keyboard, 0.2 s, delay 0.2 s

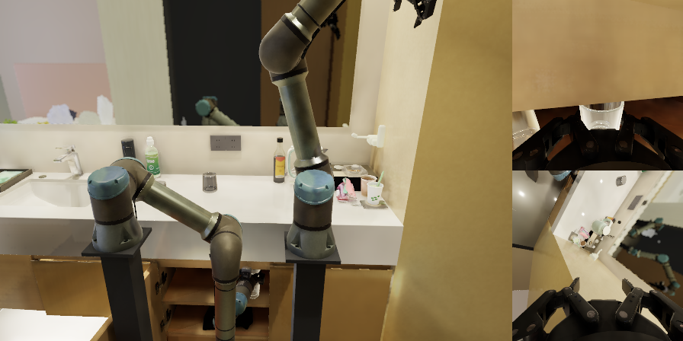R 478 -98 1136, 15 71 69, -52 -54 66, 88. L -13 1015 1326, 22 17 96, 97 0 -23, 71. Camera 1156, 0 35 94, 100 0 0

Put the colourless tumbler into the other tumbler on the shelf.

L> f5 x21
